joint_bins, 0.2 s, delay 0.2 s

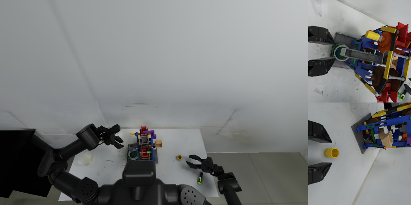R joints -108 -130 135 -111 -42 -12 56, 281 -382 93, 49 70 -51, 82 -57 0, 49. L joints -77 66 -47 -137 54 87 -55, 353 163 257, 10 -41 -91, -97 -26 2, 32. Camera -91 -56 1232, 67 -3 -74, -2 -100 2

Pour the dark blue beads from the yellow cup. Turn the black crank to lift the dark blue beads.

128 128 128 128 128 128 128 119 100 128 101 133 159 128 156 76
